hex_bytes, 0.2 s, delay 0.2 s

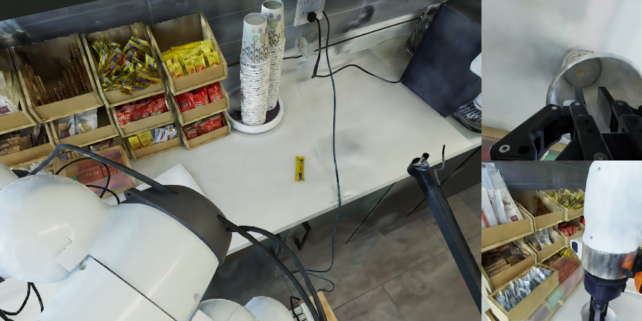R -468 767 283, 0 100 0, -79 0 -62, 22. Camera 860, 0 83 56, 100 1 0

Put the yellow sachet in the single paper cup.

80E7FA73580280280DC24
